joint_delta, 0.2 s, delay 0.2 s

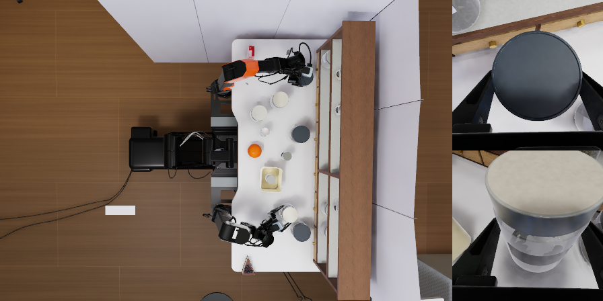R joints -17 98 -12 -63 48 -16, 329 -299 98, 81 52 -27, 54 -84 0, 79. L joints 12 97 -67 18 -17 19, 388 368 124, 68 -16 -72, -22 -97 1, 84. Camera 10 55 2001, 1 -3 -100, 100 2 1

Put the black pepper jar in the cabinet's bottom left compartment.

R503496496503498503484 L498495501495501498487
